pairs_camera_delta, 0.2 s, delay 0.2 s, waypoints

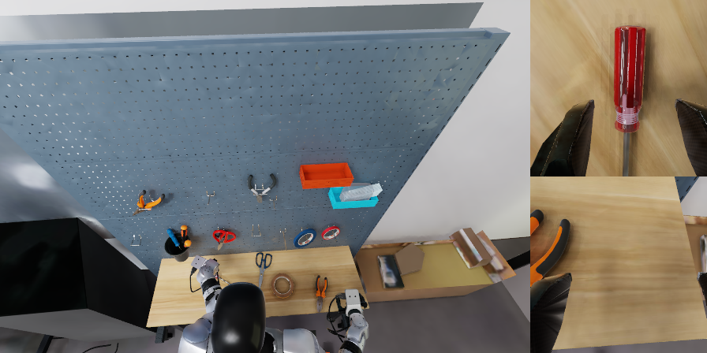R 350 501 945, 12 -17 98, 98 -16 -15, 82. L -250 449 1057, -16 48 86, 45 -74 50, 50. Camera 1145, -1 -66 -75

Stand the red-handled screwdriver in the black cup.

L: position x=-7 y=+7 z=+17 rotation rx=+3.1 ry=-4.9 rz=+3.5 grip=-1
